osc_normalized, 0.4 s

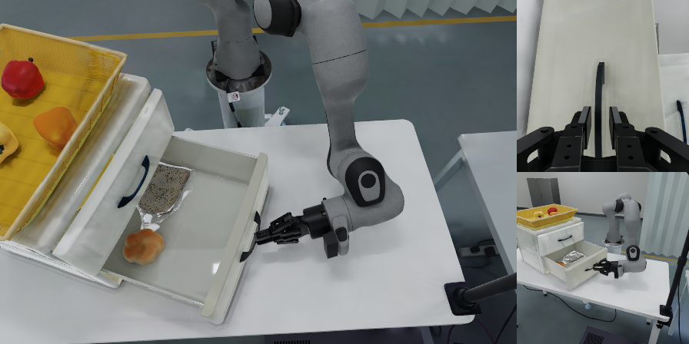R 676 -25 96, 7 -99 -14, -8 -15 99, 18. Camera 939 -54 862, -50 5 -87, 16 99 -3

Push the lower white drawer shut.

[0.002, 0.004, 0.003, -0.001, 0.004, -0.003, 0.69]
